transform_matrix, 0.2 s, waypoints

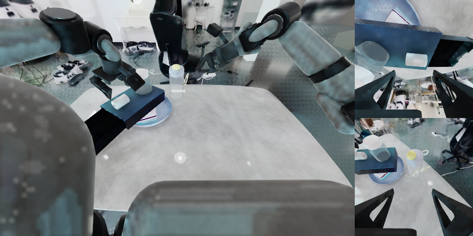R 579 -63 227, 46 59 -67, 78 -63 -2, 89. L 469 278 186, 17 21 -96, -87 48 -5, 88. Base. Camera 65 59 447, 70 -1 -72, -1 -100 0
right matrix: 0.431 0.776 0.460 0.579 0.509 -0.630 0.586 -0.063 0.745 -0.018 -0.667 0.227; gripper: 0.089
left matrix: -0.455 -0.874 0.172 0.469 -0.849 0.484 0.211 0.278 -0.268 -0.050 -0.962 0.186; gripper: 0.088
base: 0.000 0.000 0.000

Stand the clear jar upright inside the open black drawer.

right matrix: 0.432 0.777 0.459 0.579 0.511 -0.630 0.585 -0.063 0.743 -0.018 -0.669 0.227; gripper: 0.090
left matrix: -0.289 -0.942 0.171 0.467 -0.941 0.312 0.128 0.281 -0.174 -0.124 -0.977 0.203; gripper: 0.090
